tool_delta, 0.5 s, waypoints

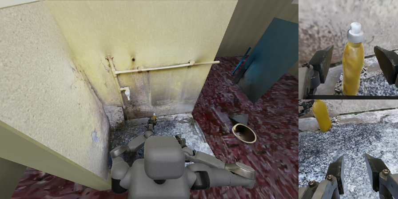R 268 1116 550, -15 59 79, 99 1 17, 32. L 65 1180 824, 18 26 95, 98 0 -19, 58. Camera 1368, 1 72 70, 100 -1 0

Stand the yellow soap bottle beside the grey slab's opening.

R500500500500500500501 L502505562499499501501
